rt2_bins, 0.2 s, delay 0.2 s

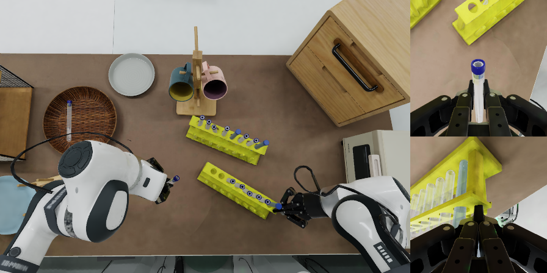R 342 -223 104, -22 62 -75, -95 -33 1, 0. L 436 133 178, -16 -33 -93, -91 -31 27, 15. Camera 464 36 897, 16 -3 -99, -1 -100 2

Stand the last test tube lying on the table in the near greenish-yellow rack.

0 128 128 128 128 128 128 255 130 110 135 109 123 118 255
